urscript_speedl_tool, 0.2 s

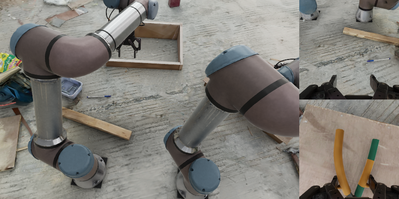R 666 761 517, 15 98 11, -83 7 55, 68. L -101 709 706, -3 87 -50, -100 0 6, 76. Camera 920, 2 85 53, 100 -3 0

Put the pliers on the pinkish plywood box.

speedl(in_tool([0.002, 0.001, 0.001, 0.00, 0.00, 0.00]), a=5) # right
rq_move(168) # right
speedl(in_tool([0.000, 0.000, 0.000, 0.00, 0.00, 0.00]), a=5) # left
rq_move(34) # left
